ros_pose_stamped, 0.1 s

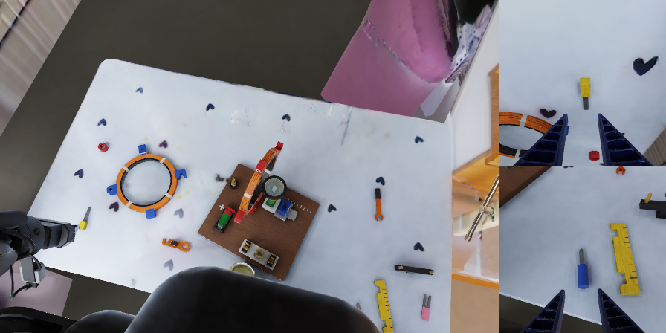R 102 -312 60, 77 22 -61, 28 -96 1, 35. L 195 481 73, 27 2 -96, -7 100 0, 34. Camera 140 -12 915, 36 8 -93, 23 -97 0
right_pose: {position: {x: 0.1017, y: -0.3120, z: 0.0600}, orientation: {x: -0.887, y: -0.127, z: -0.440, w: 0.059}}
right_gripper: {position: 0.0352}
left_pose: {position: {x: 0.1948, y: 0.4809, z: 0.0735}, orientation: {x: -0.036, y: 0.990, z: 0.006, w: 0.134}}
left_gripper: {position: 0.0336}

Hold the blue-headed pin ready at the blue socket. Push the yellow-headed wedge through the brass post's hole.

right_pose: {position: {x: 0.1007, y: -0.3127, z: 0.0592}, orientation: {x: -0.888, y: -0.125, z: -0.437, w: 0.063}}
right_gripper: {position: 0.0353}
left_pose: {position: {x: 0.1910, y: 0.4842, z: 0.0717}, orientation: {x: -0.042, y: 0.991, z: 0.008, w: 0.129}}
left_gripper: {position: 0.0344}
